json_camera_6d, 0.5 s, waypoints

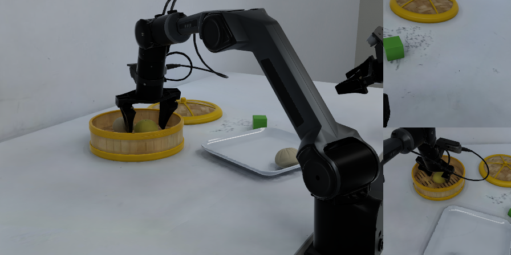R 375 -111 1293, -77 28 58, 47 -36 80, 100. L -102 -6 1182, -13 84 52, -88 14 -45, 73. Camera 387, 0 -96 -29
{"right": {"position": [0.375, -0.111, 1.293], "rotation": [-0.434, -0.889, -0.143, 0.472, -0.360, 0.805], "gripper": 0.100}, "left": {"position": [-0.102, -0.006, 1.182], "rotation": [0.456, 0.521, -0.721, -0.880, 0.145, -0.452], "gripper": 0.073}}

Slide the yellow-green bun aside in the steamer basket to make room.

{"right": {"position": [0.375, -0.111, 1.293], "rotation": [-0.434, -0.889, -0.143, 0.472, -0.360, 0.805], "gripper": 0.100}, "left": {"position": [-0.104, 0.005, 1.187], "rotation": [0.458, 0.523, -0.719, -0.879, 0.146, -0.454], "gripper": 0.035}}
